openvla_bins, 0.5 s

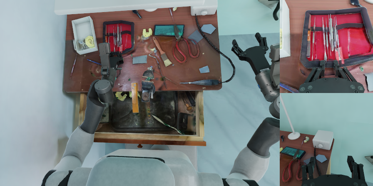R 367 -184 739, -21 -88 42, 96 -27 -9, 72. L -115 -187 1022, 9 -70 71, 99 -1 -13, 20. Camera 973, -14 -15 -98

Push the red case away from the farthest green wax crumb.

128 128 128 128 128 128 255 128 123 129 130 128 128 73
